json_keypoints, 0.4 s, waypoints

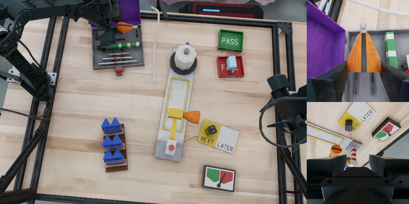R -81 -287 241, -24 52 -82, -91 -42 0, 41. L 271 197 68, 16 -54 -82, -98 -17 -8, 42. Camera -258 27 964, 26 2 -97, 8 -100 0
{"right": {"points": [-51.9, -349.7, 338.9, -53.2, -274.5, 240.4, -108.9, -300.3, 240.6]}, "left": {"points": [251.9, 262.6, 166.7, 240.9, 192.0, 65.3, 302.0, 202.5, 70.5]}}

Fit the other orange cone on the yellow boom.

{"right": {"points": [-51.8, -349.7, 338.8, -52.9, -274.5, 240.3, -109.1, -300.6, 240.5]}, "left": {"points": [145.3, 167.8, 186.1, 145.1, 103.7, 84.2, 165.0, 104.9, 85.4]}}
